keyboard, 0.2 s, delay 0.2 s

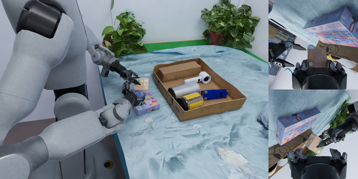R 23 544 743, 32 20 92, -65 -67 37, 86. L 40 557 802, 77 21 -60, 47 43 77, 56. Camera 679, 0 60 80, 100 -1 0

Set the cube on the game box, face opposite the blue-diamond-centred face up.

L> k17 q5 j13 x22
